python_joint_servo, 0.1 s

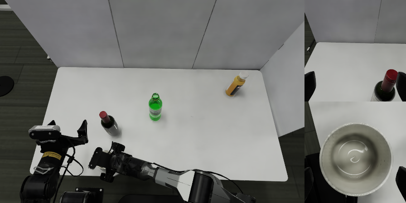R joints 75 131 -103 -1 45 -2, 151 218 94, 11 41 -91, 97 -25 1, 100. L joints 1 35 -40 4 35 -4, 238 318 334, 89 6 -46, 6 -100 -2, 100. Camera 56 21 942, 42 3 -91, 4 -100 -1
right.servo_j([1.314, 2.284, -1.804, -0.009, 0.784, -0.039])
right.gripper.move(0.100)
left.servo_j([0.022, 0.613, -0.705, 0.066, 0.618, -0.068])
left.gripper.move(0.100)

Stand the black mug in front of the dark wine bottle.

right.servo_j([1.313, 2.151, -1.758, -0.006, 0.853, -0.043])
right.gripper.move(0.101)
left.gripper.move(0.101)
